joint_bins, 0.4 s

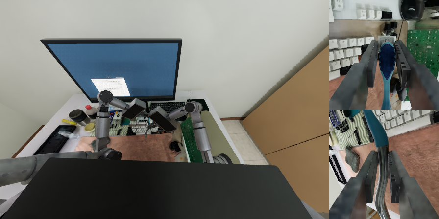R joints 132 -114 -99 -75 27 98 46, 449 98 141, 8 69 -72, -24 -69 -68, 10. L joints -114 -110 98 -106 -26 109 -35, 543 107 130, 16 -69 -71, 7 -71 70, 16. Torso joints 568. Base. Head 0 50. Camera 145 -3 666, 66 1 -75, 3 -100 1

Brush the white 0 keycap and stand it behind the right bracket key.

132 129 130 136 130 124 124 0 129 128 128 128 128 127 128 0 128 128 128 128 128 128
